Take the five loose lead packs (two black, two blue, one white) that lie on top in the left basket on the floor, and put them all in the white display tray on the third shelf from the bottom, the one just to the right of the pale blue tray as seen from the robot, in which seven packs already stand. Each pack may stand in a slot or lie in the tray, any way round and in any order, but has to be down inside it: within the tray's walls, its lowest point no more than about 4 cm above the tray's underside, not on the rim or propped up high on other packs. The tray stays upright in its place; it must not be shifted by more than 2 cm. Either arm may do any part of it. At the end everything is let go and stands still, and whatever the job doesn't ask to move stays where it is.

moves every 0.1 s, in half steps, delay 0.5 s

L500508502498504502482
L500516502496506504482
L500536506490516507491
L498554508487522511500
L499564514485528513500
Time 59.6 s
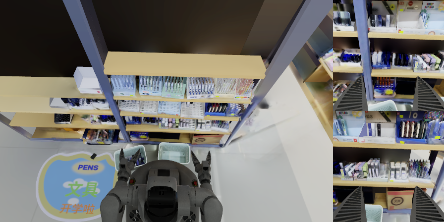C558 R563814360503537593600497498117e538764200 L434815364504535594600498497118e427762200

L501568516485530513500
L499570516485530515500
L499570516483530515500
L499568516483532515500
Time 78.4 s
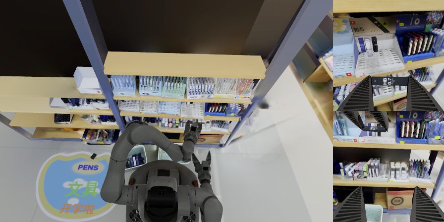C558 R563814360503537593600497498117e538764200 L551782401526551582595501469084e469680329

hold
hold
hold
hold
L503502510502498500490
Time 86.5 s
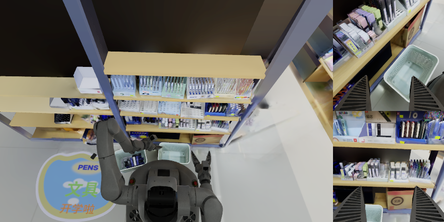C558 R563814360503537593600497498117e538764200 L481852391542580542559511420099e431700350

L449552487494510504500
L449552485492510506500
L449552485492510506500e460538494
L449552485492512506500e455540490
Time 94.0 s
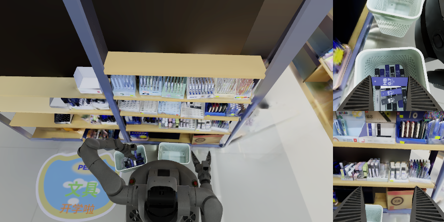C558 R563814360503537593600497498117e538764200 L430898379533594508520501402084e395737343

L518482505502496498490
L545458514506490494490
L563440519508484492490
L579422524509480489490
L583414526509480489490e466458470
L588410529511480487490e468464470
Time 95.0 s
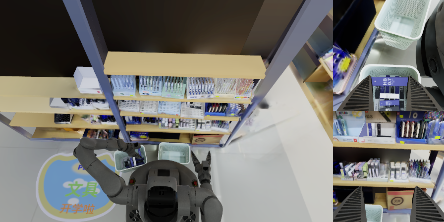C558 R563814360503537593600497498117e538764200 L443886381536592516531504405084e391729340

L587414521511482489490
L587416519509482489490
L587416519509482489490
L589418519509482489490
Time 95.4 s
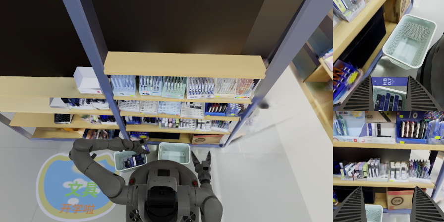C558 R563814360503537593600497498117e538764200 L460870386540587528546508411083e387723336

L591418517509482487490e523496521
L593418517511482487490e529500526
L589422513509480487490
L593422513509482487490
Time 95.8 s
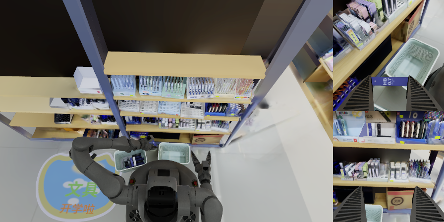C558 R563814360503537593600497498117e538764200 L476853392541582541559511420083e388719336

L593420515509482487490
L593420513509482487490
L593420513509482487490
L595422513509482487490
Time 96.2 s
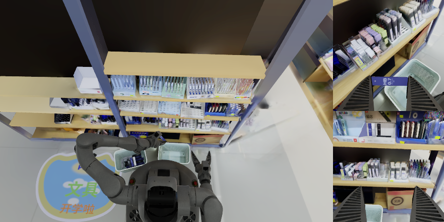C558 R563814360503537593600497498117e538764200 L493836397540575553570512430083e393717340

L593422517509480487490e651398518
L593412523511480487490
L600392531517482487490
L598396529515484487490
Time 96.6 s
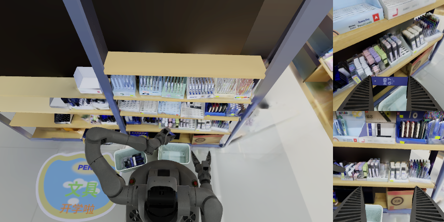C558 R563814360503537593600497498117e538764200 L508821401538569562579511440083e403716347

L593404525513482489490
L588414529513482489490e623448437
L584422532513482489490e611466440
L566444543510484491490
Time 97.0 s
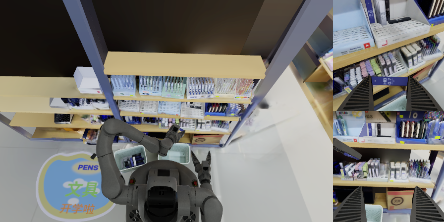C558 R563814360503537593600497498117e538764200 L527805404533562571589506454083e433699350

L553466553508486494490
L529494563504484498490e559520481
L523508561502486498490e557524481
L516502537502494500490
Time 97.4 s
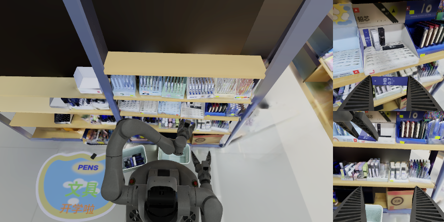C558 R563814360503537593600497498117e538764200 L541791409527555579594503465083e456687341

L512504531502494500490
L508508536500492500490
L506512536500492500490
L503510524
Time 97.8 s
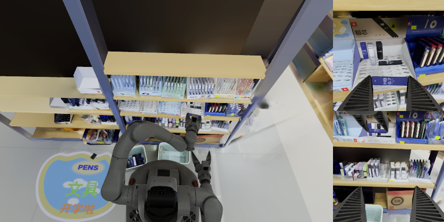C558 R563814360503537593600497498117e538764200 L551784421519550585598500478083e470689335

L503512518
L505512518498498500490
L503510516
L503508512500496500490
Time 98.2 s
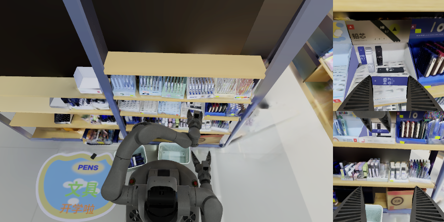C558 R563814360503537593600497498117e538764200 L554784429515548586598501482083e475692334

L500508508
L502508506e498512508
L500508508e495512510
L500508508
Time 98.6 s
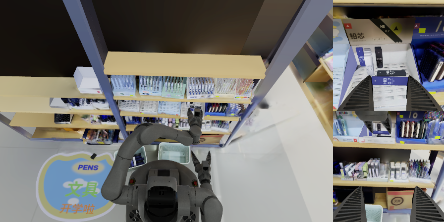C558 R563814360503537593600497498117e538764200 L554786433514548586599501484083e477696335

L500508508
L502504506500500498514
L502502504500500498508
L500500502500500500507
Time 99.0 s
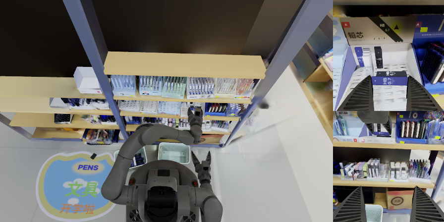C558 R563814360503537593600497498117e538764200 L555787435512548587599501485083e478698335

hold
hold
hold
hold
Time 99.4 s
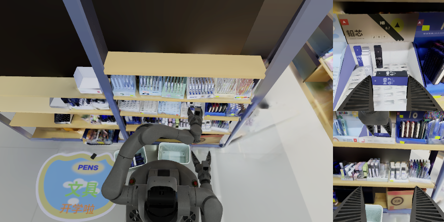C558 R563814360503537593600497498117e538764200 L555788436512548587599501485087e478700336

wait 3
L499492488
L497486476
L494478454500502498500
L491472438500504498500
L488476431498510498500
L486480431498514498500
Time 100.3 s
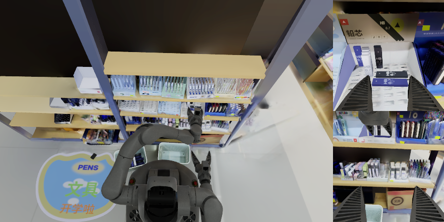C558 R563814360503537593600497498117e538764200 L555788436512548587599501485090e478699336

L480488433498516500500e471446482
L478494433498516500500e475446475
L463508448498514502510
L454524458496514504510
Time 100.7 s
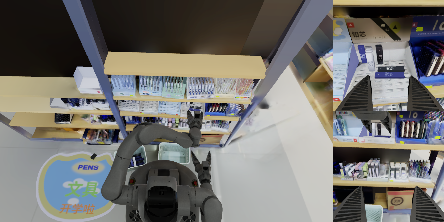C558 R563814360503537593600497498117e538764200 L553785426515549586598501483090e475693335

L448536473494512504507
L449542481494512504500
L449544485494510504500e482488499
L449544485494510504500e488488495
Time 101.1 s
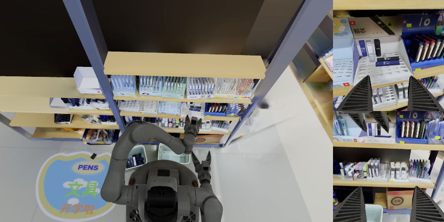C558 R563814360503537593600497498117e538764200 L551784414523550583596501473090e469684333

L451542485494510504500
L451544485494510504500
L451544485494510504500
L451544483494510504500
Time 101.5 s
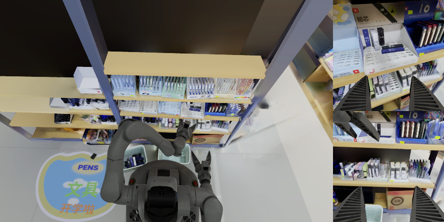C558 R563814360503537593600497498117e538764200 L541791408529554579593504464099e462681334

L451544483494512504500
L451544485494512504500
L451544485494510504500
L453544482494510504500
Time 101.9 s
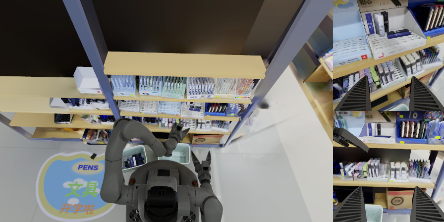C558 R563814360503537593600497498117e538764200 L529803405532559574590506456099e458680335

L455546482494510504500
L455548482494510502500
L453548482492510502500
L453548480492510504500
